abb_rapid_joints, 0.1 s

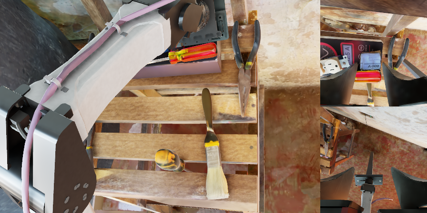R joints -10 86 110 -88 -5 -9, 271 -349 315, 44 0 -90, -1 -100 -1, 87. L joints -43 116 90 -36 -15 -25, 362 15 84, 50 -11 -86, -25 -97 -2, 57. Camera 6 12 685, 37 19 -91, -25 -92 -29
T_ROB_R: MoveAbsJ [-10.4,85.5,109.6,-88.1,-4.9,-8.7], vmax, fine, tool0;
T_ROB_R: g_MoveTo 87.0;
T_ROB_L: MoveAbsJ [-43.0,116.1,89.6,-35.8,-15.2,-24.6], vmax, fine, tool0;
T_ROB_L: g_MoveTo 57.1;

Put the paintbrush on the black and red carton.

T_ROB_L: MoveAbsJ [-43.2,114.9,95.8,-42.8,-15.4,-25.1], vmax, fine, tool0;
T_ROB_L: g_MoveTo 56.4;
